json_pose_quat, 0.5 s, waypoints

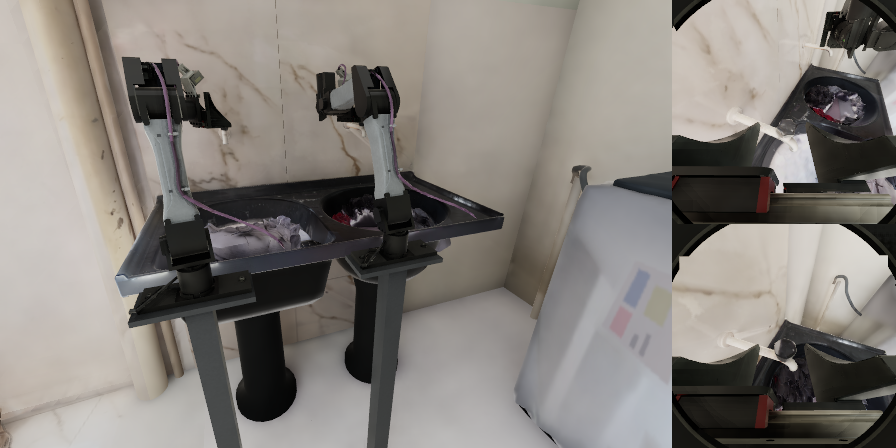R 510 -356 297, 38 -92 -5, -92 -38 3, 74. L 510 137 296, 43 -90 -5, -90 -43 1, 74. Camera -583 138 384, 86 -31 -40, -34 -94 0
{"right": {"position": [0.510, -0.356, 0.297], "rotation": [0.390, 0.608, -0.395, 0.568], "gripper": 0.074}, "left": {"position": [0.510, 0.137, 0.296], "rotation": [0.373, 0.614, -0.384, 0.580], "gripper": 0.074}}

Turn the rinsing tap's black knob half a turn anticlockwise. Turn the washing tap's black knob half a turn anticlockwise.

{"right": {"position": [0.512, -0.356, 0.301], "rotation": [0.392, 0.602, -0.397, 0.571]}, "left": {"position": [0.510, 0.138, 0.293], "rotation": [0.377, 0.616, -0.380, 0.578]}}
